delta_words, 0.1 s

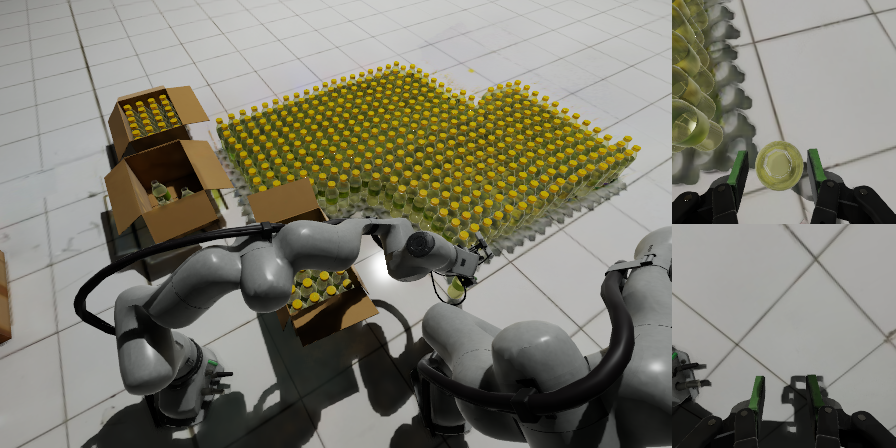R 721 773 283, 0 100 0, 97 0 -24, 41. L 423 938 505, 63 75 19, 28 0 -96, 57. Camera 1104, 0 80 59, 100 0 0

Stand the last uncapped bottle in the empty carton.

R right 0 close 1 L right 2 down 3 away 1 tipaway 0 close 1
